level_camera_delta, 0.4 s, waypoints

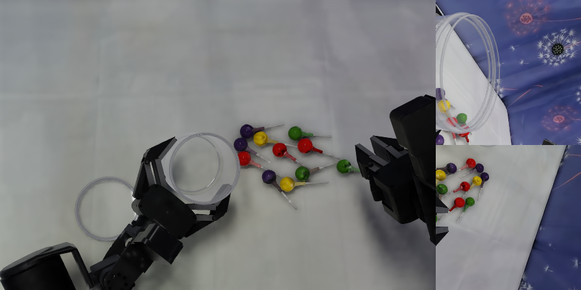R 203 689 198, -26 75 61, 89 -6 46, 16. L -20 768 212, 58 5 81, 75 37 -56, 99. Camera 862, 0 96 29, 100 0 0

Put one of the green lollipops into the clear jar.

R483536492486481494499 L500519492481478481481
